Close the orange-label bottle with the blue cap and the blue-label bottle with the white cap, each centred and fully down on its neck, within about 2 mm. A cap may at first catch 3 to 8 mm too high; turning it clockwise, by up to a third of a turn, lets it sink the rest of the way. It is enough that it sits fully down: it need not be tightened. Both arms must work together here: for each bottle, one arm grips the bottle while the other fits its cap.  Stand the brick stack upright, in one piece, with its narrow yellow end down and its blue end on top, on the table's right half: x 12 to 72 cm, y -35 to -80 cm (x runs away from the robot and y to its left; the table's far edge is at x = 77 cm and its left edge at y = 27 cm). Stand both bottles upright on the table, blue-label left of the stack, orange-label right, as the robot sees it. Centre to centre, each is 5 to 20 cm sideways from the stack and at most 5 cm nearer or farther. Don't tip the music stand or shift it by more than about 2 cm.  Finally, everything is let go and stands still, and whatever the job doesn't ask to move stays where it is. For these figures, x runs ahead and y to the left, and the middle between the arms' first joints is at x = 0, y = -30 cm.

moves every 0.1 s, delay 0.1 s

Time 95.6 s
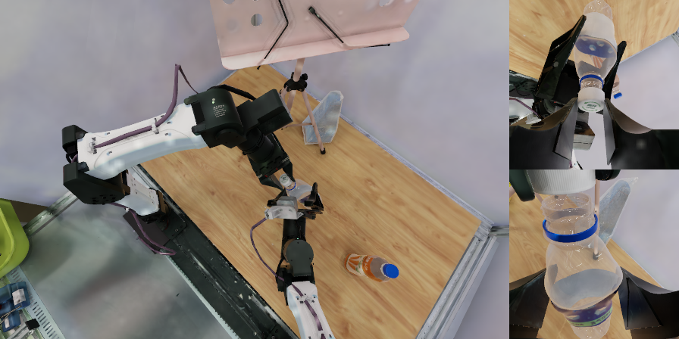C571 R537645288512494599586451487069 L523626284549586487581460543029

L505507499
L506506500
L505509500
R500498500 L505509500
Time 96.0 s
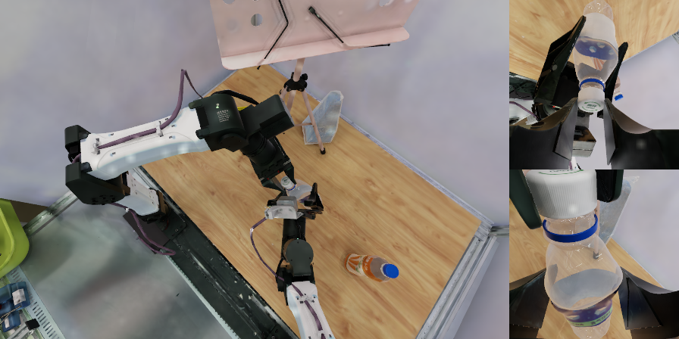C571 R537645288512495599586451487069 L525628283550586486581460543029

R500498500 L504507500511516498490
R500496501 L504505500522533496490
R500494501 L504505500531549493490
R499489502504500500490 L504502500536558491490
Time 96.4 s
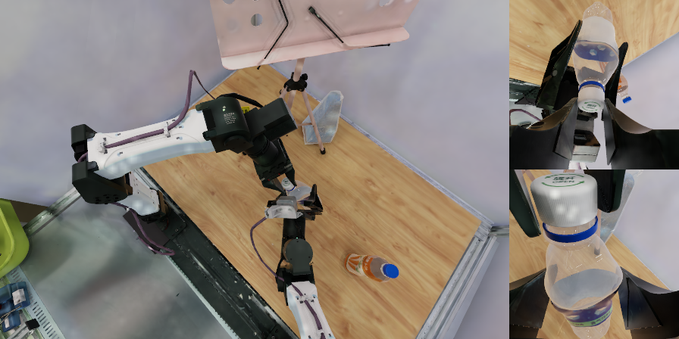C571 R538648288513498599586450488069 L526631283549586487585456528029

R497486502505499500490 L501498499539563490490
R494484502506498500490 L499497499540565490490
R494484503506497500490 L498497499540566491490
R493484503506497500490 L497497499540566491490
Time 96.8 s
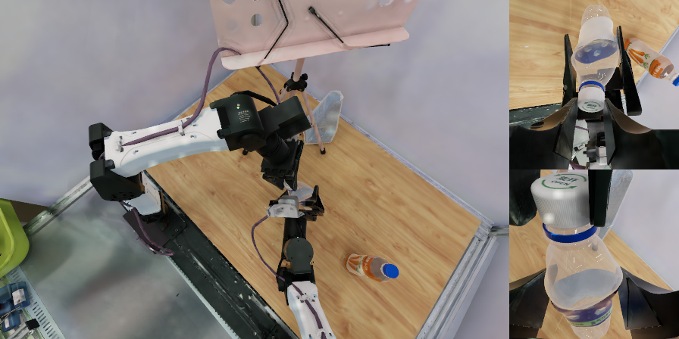C571 R539648288515499599586450486069 L527632283549586488579450465029

R493484503506497500490 L497496499540566491490
R493484503506497500490 L497495500540566490490
R493484503506497500490 L497494500540567491490
R494485503505498500490 L497493501540567491490
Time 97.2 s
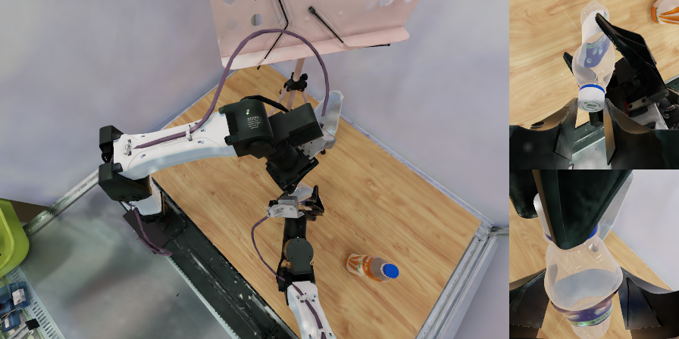C571 R538648288514499599586450487069 L527633282549586488530470409029

R496486502505499500490 L497492502540567491490
R497487502504499500490 L498493502539566491490
R497486502505499500490 L495489503529549493490
R496485502505499500490 L493484503519532495490
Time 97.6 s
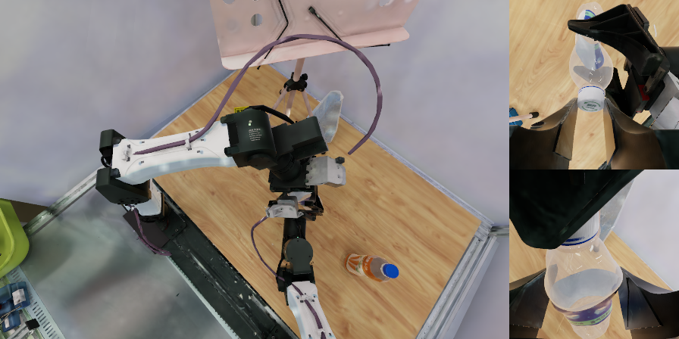C571 R538648288514499599586450487069 L527633282549587488478499402029

R496485503505499500490 L492484502510517496490
R496485503505499500490 L493484502506509497490
R496485503505499500490 L493484502504505497490
R496485503505499500490 L493484502503504497490
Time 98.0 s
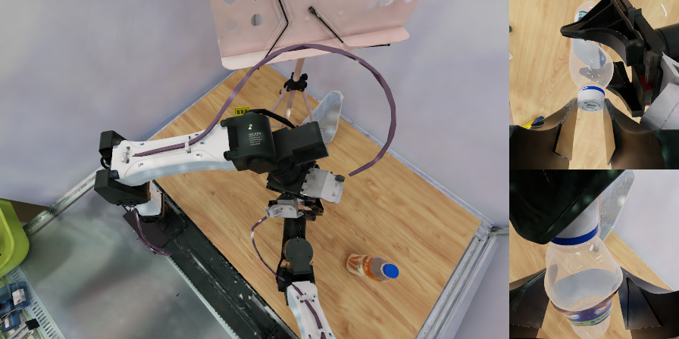C571 R538648288514499599586450487069 L527633283548587488461508408029

R496485502505499500490 L493484501503504497490
R497485502505499500490 L493484501502503497490
R497485502505499500490 L494484501502503497490
R498486502505499500490 L494484501502503497490
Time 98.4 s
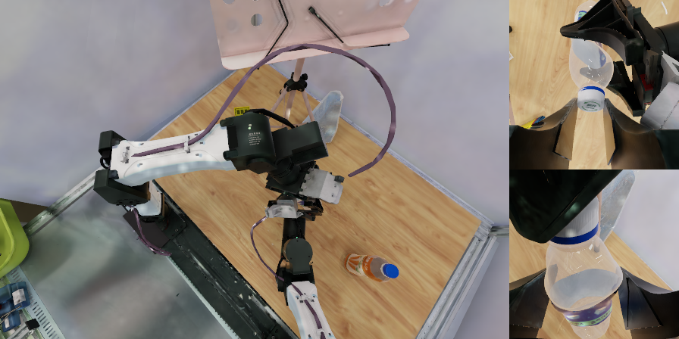C571 R538648288514499599586450488069 L527633283547587488460509409029

R498485502505499500490 L494484501502503497490
R498486502505499500490 L494484501502503497490
R498485502505499500490 L494484501502503497490
R498486502505499500490 L494485501502503497490
R498486502505499500490 L495485501502502497490
R499487502504500500490 L496486502501501497490
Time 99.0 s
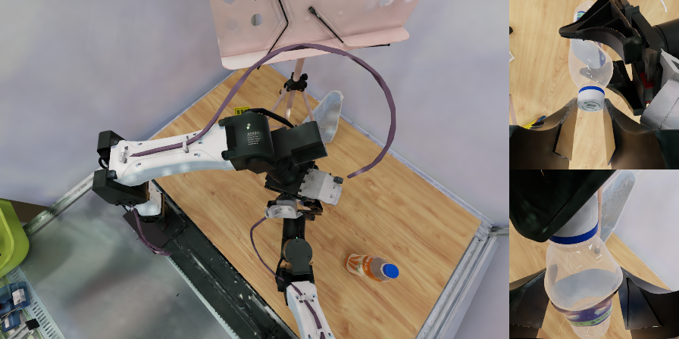C571 R537648288513498599586451488069 L526632282547587487458509410029

R501489502503500500490 L498488502
R501490502503500500490 L498489502
R502490502503501500490 L498489502
R502490502503501500490 L498489502
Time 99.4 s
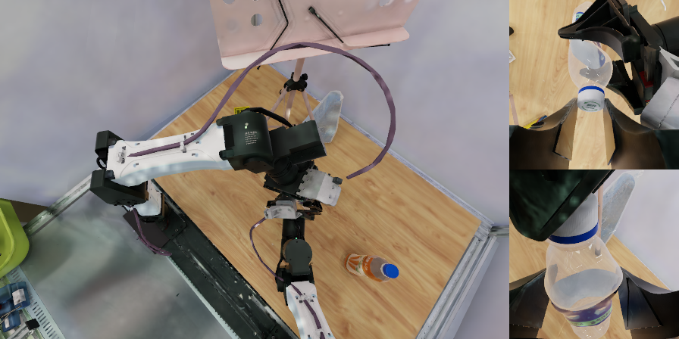C571 R537647288512497599586451488069 L526632282547587487457510410029

R502490502503501500490 L499489502
R502490502503501500490 L499489502
R502490502503501500490 L498489502
R502490502503500500490 L498489502
R501490502503500500490 L499489502
R501490502 L499489502
R502491502 L499489502
R502491501 L499489502501499498515
R502491501 L499489502501499498515
R502492501 L499491502501499498515
R502495501 L498494500
R502497501 L498495499
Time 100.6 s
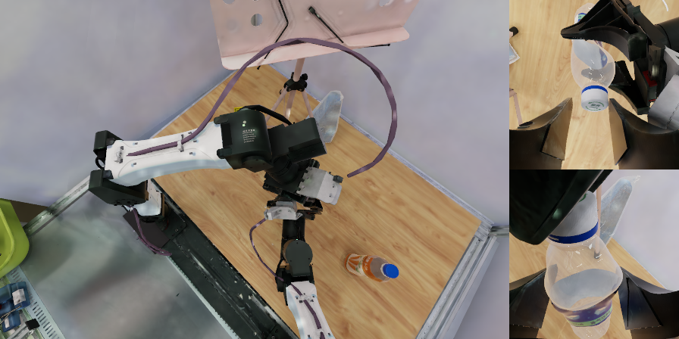C571 R537645288512495599586451487069 L526630283548587488458511410043

R502497501 L498495499
R501497501 L498495499
R501497501 L492484501
R500498501 L485473502
L472463510499495499500
R500502499 L462457518499490499500
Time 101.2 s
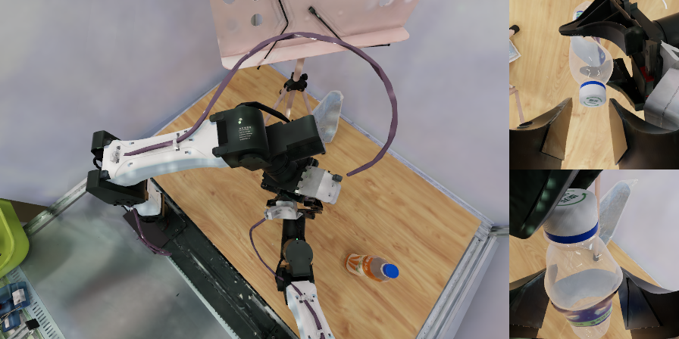C571 R536644289512493599586451486069 L524625283549587489458512410043

R501504499 L457481533499477501500
R501504499 L457504544500466502500
R498504499499498505490 L461530550500457502500
R495504500500496510490 L470544554500453501500
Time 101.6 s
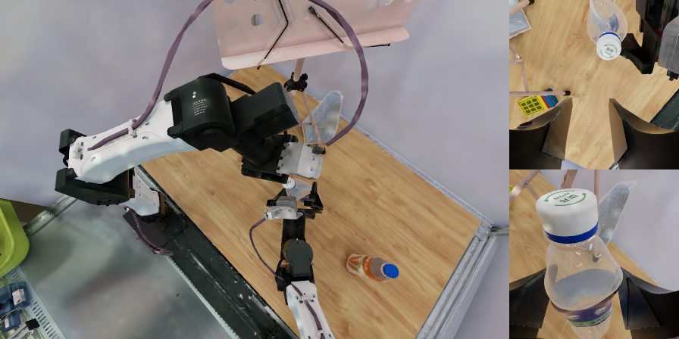C571 R536644289512493599586452486069 L511620292550587499475513404043

R489504501501492521490 L480545558501451497540
R484504503502489531490 L485542561503451493540
R482503503502487537490 L487537560504452490532
R482502503502486540490 L486534558505454488500
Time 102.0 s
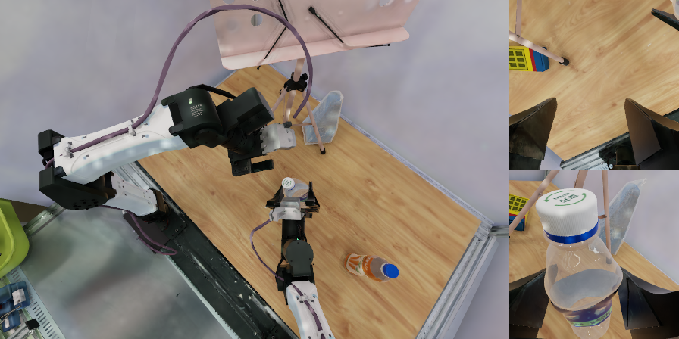C571 R533644289506493600594467492069 L500635307541589519517513402082

R485509503501488535490 L487530557506456487500
R487517503501489529490 L487529556506457487500
R491526502499492520490 L487527555505459487500
R495535501497495512490 L487527554504460488500
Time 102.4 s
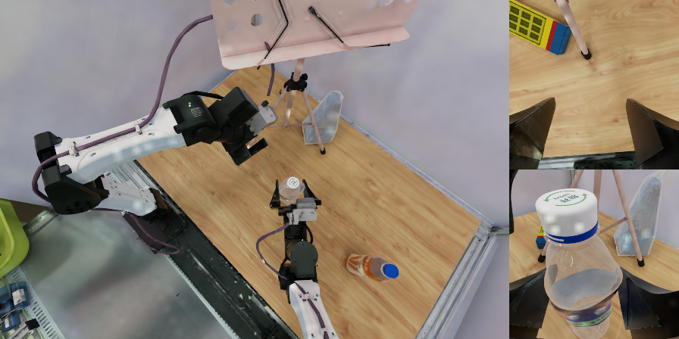C571 R529643290499489599600497501069 L493645321535586537554514417085

R498534499497498507490 L485526553504460489500
R500529497498499504490 L485526553503461490500
R501525496498500503490 L484530553501461492500
R502522495497500502490 L483534554499460494500
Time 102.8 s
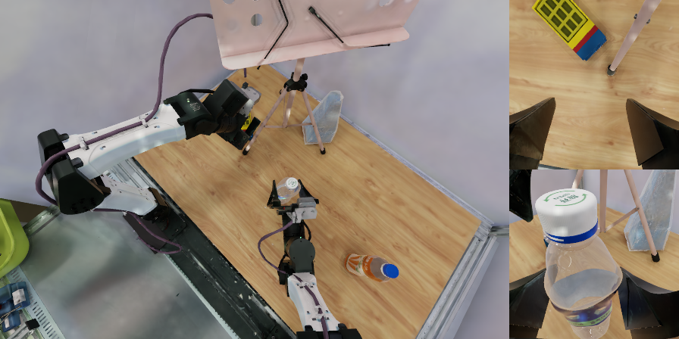C571 R528649292496488599600503504069 L487651335527582550581509442085

R502520494496500502490 L482538555497459495500
R502521494495500502490 L483536557497458495500
R502523494494500501490 L496533561499460494500
R502524494494500501490 L509528565502462493500
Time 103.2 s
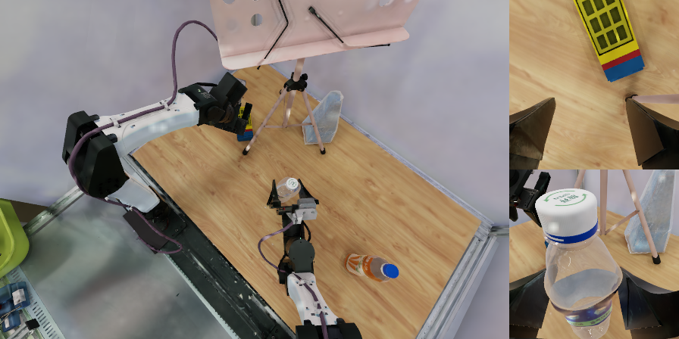C571 R528648292496486599600504504069 L481662349508585552596506474085

R502524494494500501490 L522525554504471494500
R502524494494500501490 L527523543504478496500
R502524494494500501490 L523518529504485497500
R502525494493500501490 L519512522504489498500
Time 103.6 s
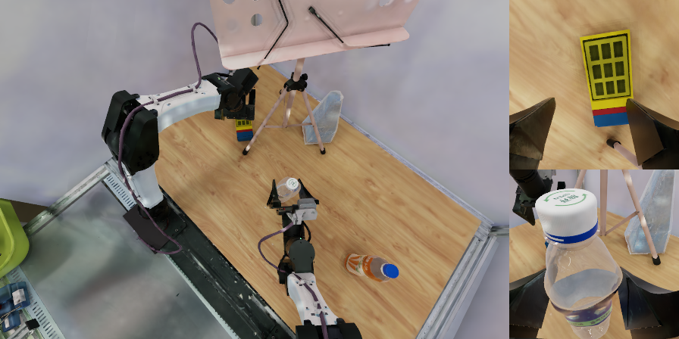C571 R528648292496485599600504504069 L488671365498585552600502500085

R502524494493500501490 L512508512503493499500
R502521494494500501490 L508506508503495500500
R502520495494500501490 L503506506502496501500
R502520495494500501490 L501506506502496501500
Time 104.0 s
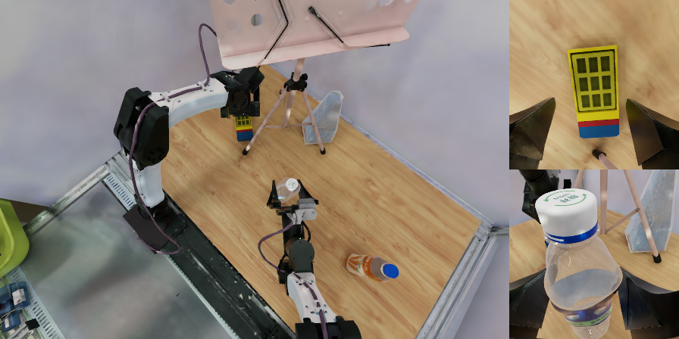C571 R528649292496486599600505504069 L491671366498585553600500503085

R502520495494500500490 L501506506502496501500
R502520495494500500490 L501506506502496502500
R502520495494500500490 L501506506502496502500
R503520495494500500490 L501506506502496502500
R503520495494500500490 L501507505502497502500
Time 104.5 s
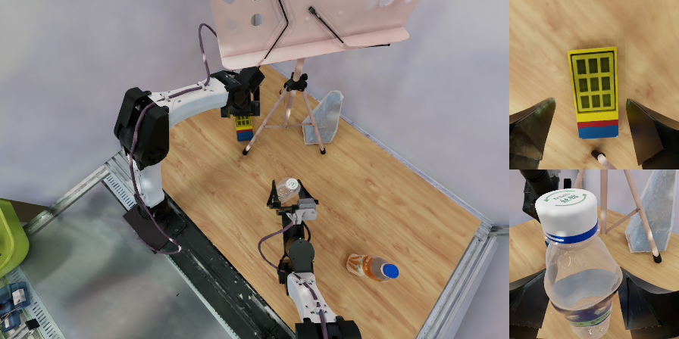C571 R528649292496486599600505504069 L491671366498584554600500503085

R503519495495500500490 L501507504501497502500
R502517496495500501490 L501507504501497502500
R502516496495500501490 L501507504501497502500
R502515496496500501490 L501508504501497502500
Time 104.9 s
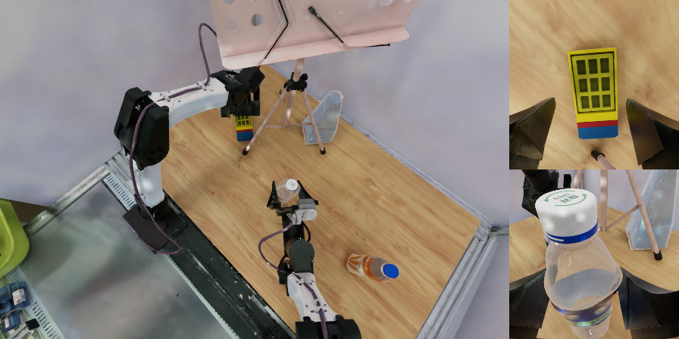C571 R528650291496488599600505505069 L491671367498584554600500504085

R502514496496500500490 L500508504501497502500
R502514496496500500490 L500508504501497502500
R503514496496501500490 L501508504501497502500
R503514496496501500490 L501508504501497502500
R503514496496501500490 L500508504501497502500
R503514496496501500490 L500508504501497502500
R503513497496501500490 L501507504501497502500
R502512497497500500490 L501507504501497502500
R502508499 L500508504501497502500
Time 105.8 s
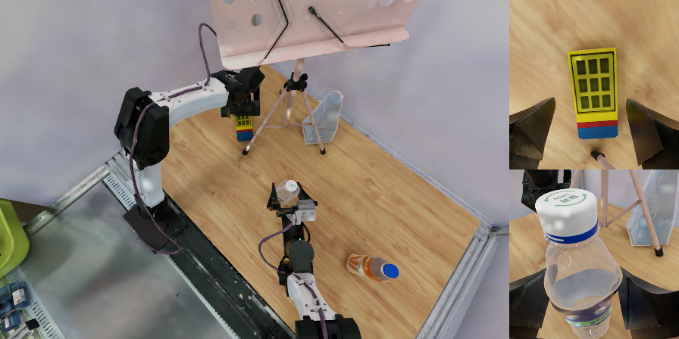C571 R528652291496489599600505505069 L491671367498584554600500504085

R502507499 L500508504501497502500
R502506499 L500508504501497502500
R501506499 L500508504501497502500
R501506499 L500508504501497502500
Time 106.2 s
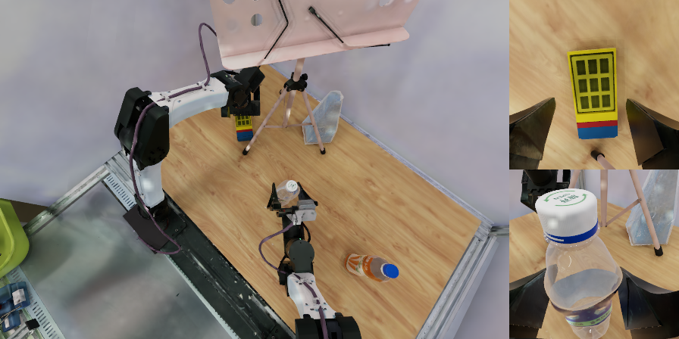C571 R528652291496489599600505505069 L491671367498584554600500504085

R502506499 L501507503501497501500
R501506499 L501503503
R501506499 L502499502
R501506499 L502497503
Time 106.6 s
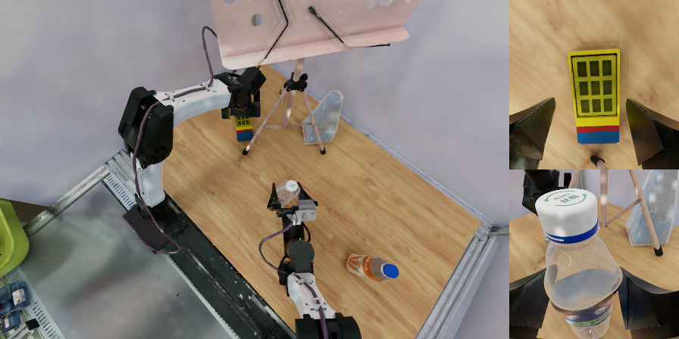C571 R528652291496489599600505505069 L491674367495584554600502506085

R501506499 L502497503
R501506499498501500514 L502500502
R501506499 L502503502
R501506499 L502507502
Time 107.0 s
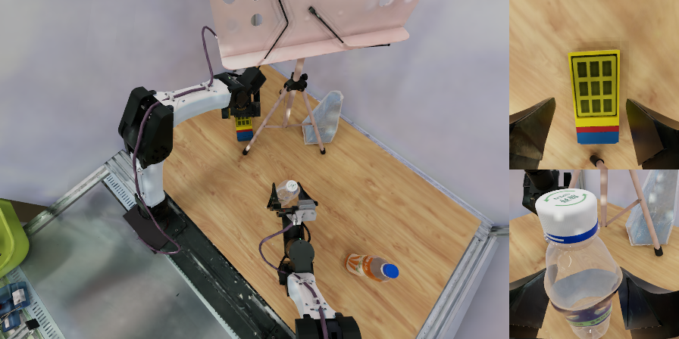C571 R528652291496489599600505505074 L491673367495584554600502506085

R501506499498500500490 L502511502
R501506499498500500489 L502515501
R501506499498500500492 L501519500
R501506499 L499522498
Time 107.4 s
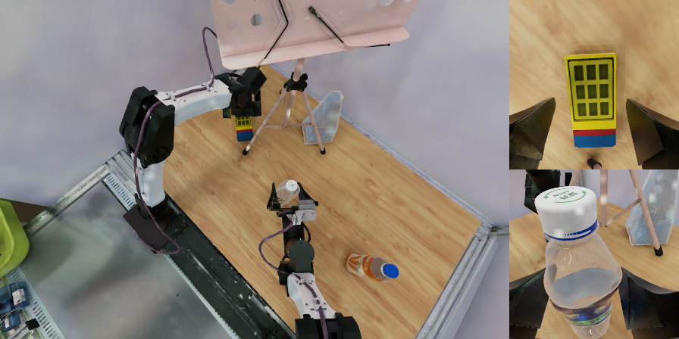C571 R528653291496489599600505505071 L492674368496583555600501506085

R501506499 L498524496
R501505499 L497524495
R501505499 L497522496
R501505499498500500506 L497520496
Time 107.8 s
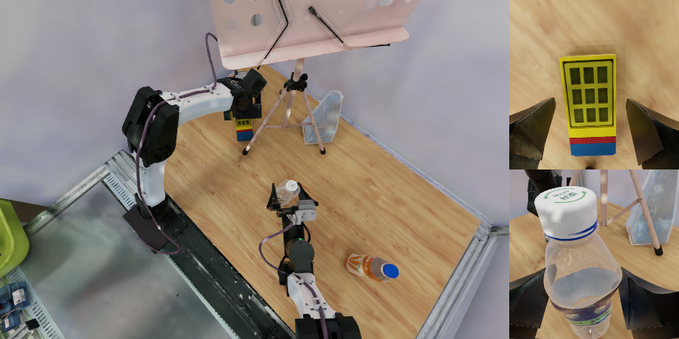C571 R528653291496489599600505505071 L492678368496583555600501506085

R501505499498500500506 L497519496
R501505499498500500513 L496516496
R501504499498500500510 L496515496
R502502487496500500507 L496513496
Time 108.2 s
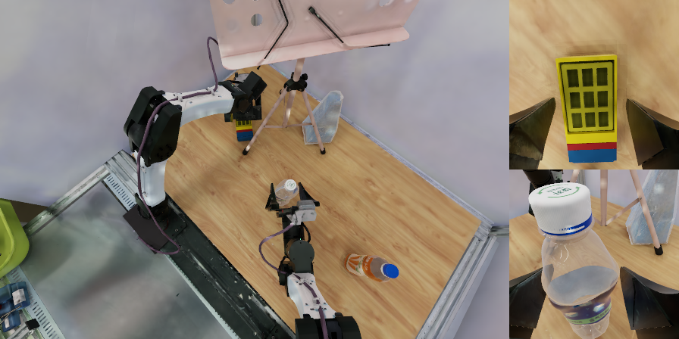C571 R528653291496490599600505505082 L492680368496583555600500506085

R502499474494500500500 L496512496
R503492454491500500500 L495512495
R503478442491500500500 L495512495
R507469439492501500500 L495512494
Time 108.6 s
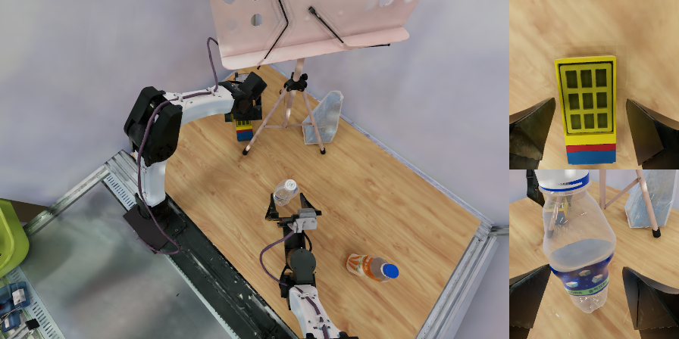C571 R529654279496499600600505504085 L493681369497583556600500506085

R511472440490502500500 L495512494
R519481445488505500500 L495512494
R525491447485507500500 L495512494
R528496447484510501500 L495512495
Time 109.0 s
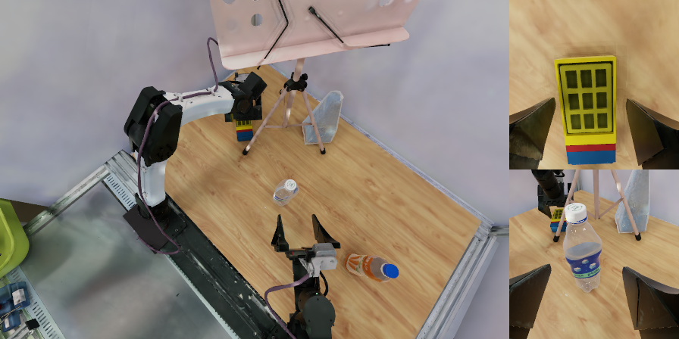C571 R534635261501495600600505499085 L492681368497583556600500506085

R530498447483511501500 L496510495
R532494445483514502500 L498505498
R535485444484516502500 L499502500
R538470440486520502500 L499502500
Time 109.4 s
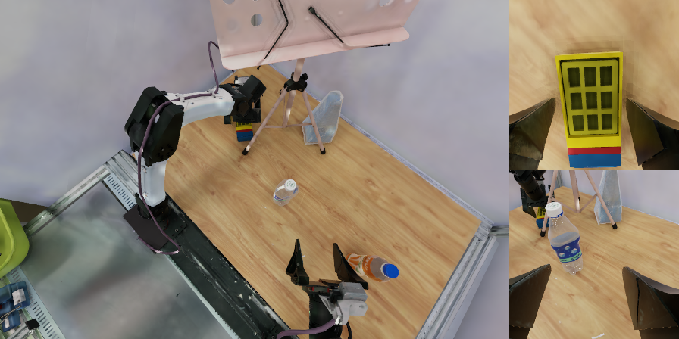C571 R542629246512501599599505488085 L491683367496584555600501506085

R541466435487523503500 L499502499
R542467431486527504500 L499502499
R542468428487530504500 L499502499
R536471433488531505500 L498502499
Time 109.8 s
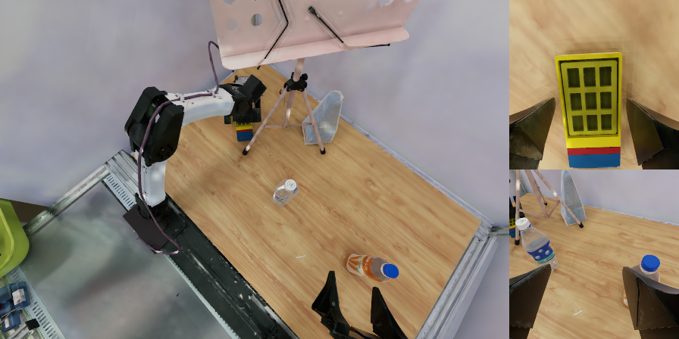C571 R556614227537506593593506463085 L492683368496583555600501506085

R533473437490531505500 L498502499
R525478446491527505500 L498502499
R523482454493525505500 L498502499
R517488467494519505500 L499502499
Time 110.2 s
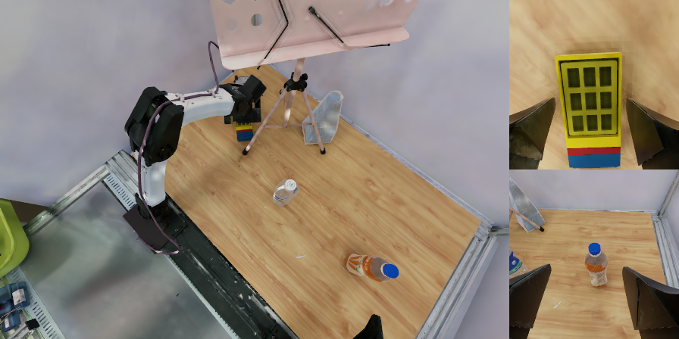C571 R566603209564512576576505435085 L492683367496583555600501506085

R511492476495513504500 L499502499
R505494486497507503500
R500494492498503501500
R496494498
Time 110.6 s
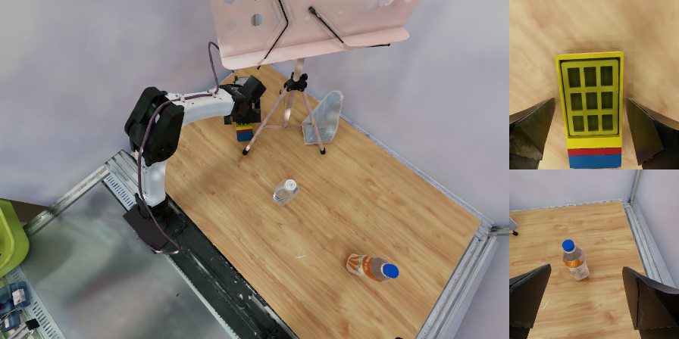C571 R571602201575518563564505423085 L491683367496584555600501506085

R496493500
R496491500
R496490500
R497490499
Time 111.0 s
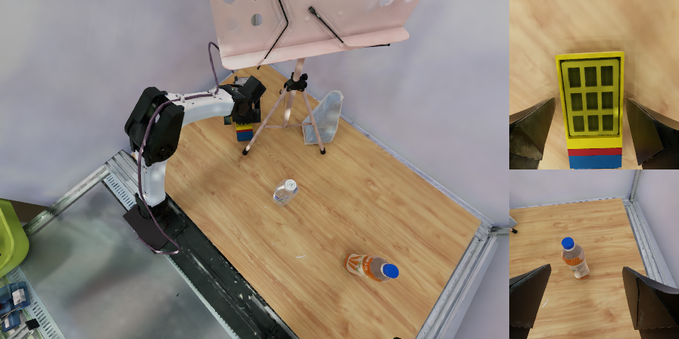C571 R571602201575519564564505423085 L491684367495584555600501506085

R498490498
R498490498
R498490499
R497490499
R497490499
R498490498
R498490498
R498490498
R497490499
R497490499
R497490499
R497490499
R498490499
R498490499
R498490498
R498490498
R497490499
R497490499
R497490499 L500500500500500500472
R498490498 L500500500500500500472
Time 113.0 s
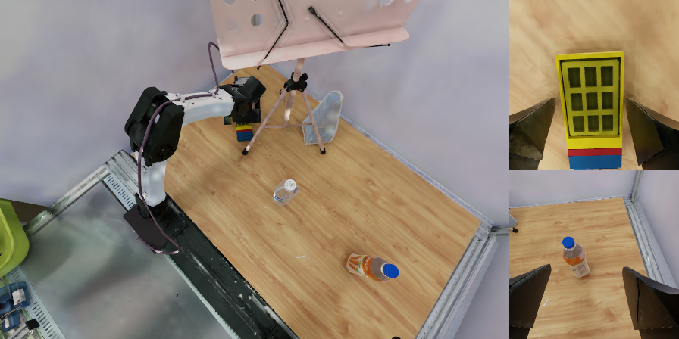C571 R571603201574519564564505424085 L491684367495584555600501506082

R498490499 L500500500500500500479
R498490498 L500500500500500501493
R497490499 L500499500500500500493
R497490499 L500500500500500500493
R497490499 L495500504500501500490
R498490498 L490499509500502500490
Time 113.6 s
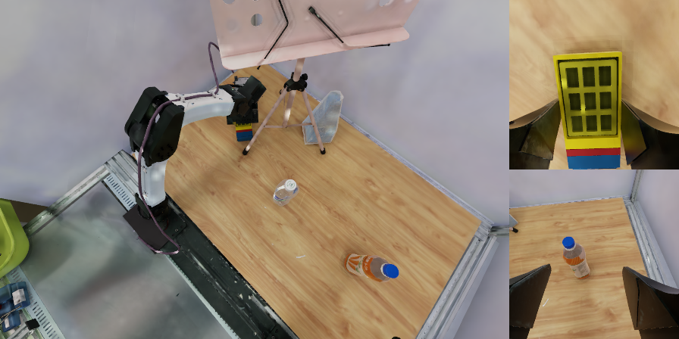C571 R571603201574519564564505424085 L491684367495583555600501506065

R498490498 L484499514500503500490
R498490498 L480499518499504501490
R497490499 L477499519499504501490
R498490499 L477499517498505501504
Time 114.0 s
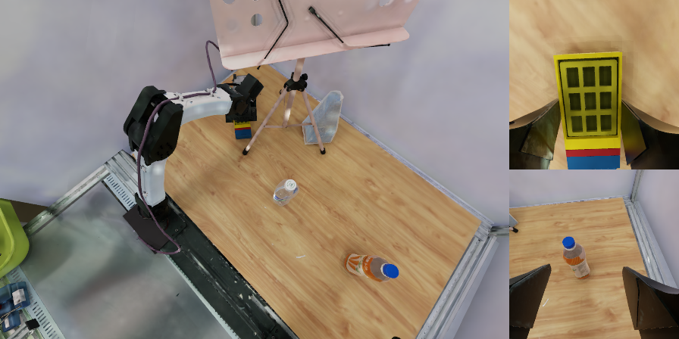C571 R571603201574519564564505424085 L489684371496583556600501506065

R498490499 L485499511498505501500
R498490498 L491499506498505500500
R498490498 L495499503499504500515
R498490498 L496499502499504500515
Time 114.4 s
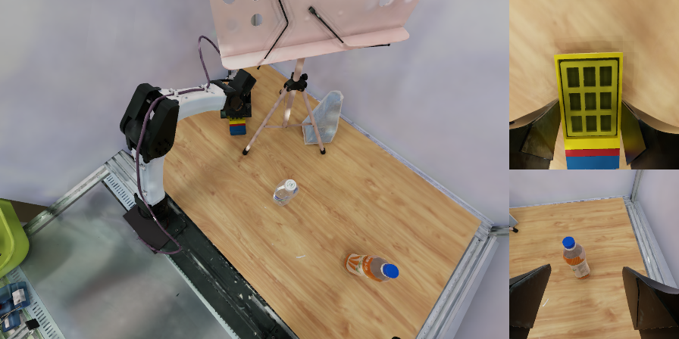C571 R571603201574519564564505424085 L485684374497583556600501504065

R498490498 L496499502499503500513
R498490498 L497498503
R498490499 L497497503
R497490499 L498497504
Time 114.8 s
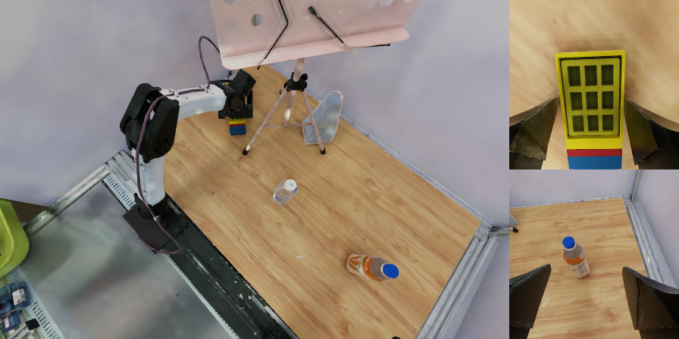C571 R571603201574519564564505424085 L485684374496583555600503503079

R497490499 L498497504
R498490498 L498497502503502499500
R498490498 L498497500507502499500
R498490498 L498497497512502499500
R498490498 L497493497517501500500
R498490498 L497493495519501502500
